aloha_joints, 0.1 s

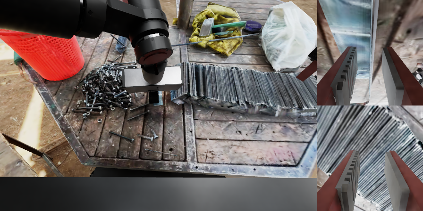R joints 66 77 -61 -88 -23 -77 -6, 393 -382 140, 1 1 -100, -57 82 0, 20. L joints -69 118 43 -88 33 -46 -78, 431 18 31, 50 4 -86, -8 100 0, 20. Torso joints 132. Base. Head 0 57. Camera 109 0 417, 55 0 -84, 0 -100 1
[-1.210, 2.051, 0.751, -1.531, 0.570, -0.806, -1.366, 0.28, 1.149, 1.344, -1.063, -1.531, -0.397, -1.337, -0.107, 0.28, 0.132, 0.000, 0.000, 0.000, 0.000, 1.000]

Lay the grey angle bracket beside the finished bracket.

[-1.197, 2.041, 0.746, -1.532, 0.588, -0.808, -1.372, 0.00, 1.149, 1.344, -1.063, -1.531, -0.397, -1.337, -0.107, 0.26, 0.132, 0.000, 0.000, 0.000, 0.000, 0.999]
